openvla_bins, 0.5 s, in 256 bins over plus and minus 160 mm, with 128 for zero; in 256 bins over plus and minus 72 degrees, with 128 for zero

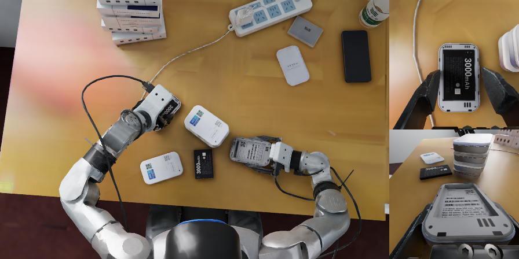R 145 59 1106, -93 -16 33, 23 -96 17, 62. L -85 -55 1106, 38 -29 88, 75 65 -10, 56. Camera 1115, 0 -14 -99

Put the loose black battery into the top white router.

128 128 128 128 128 128 243 123 129 105 129 129 130 241
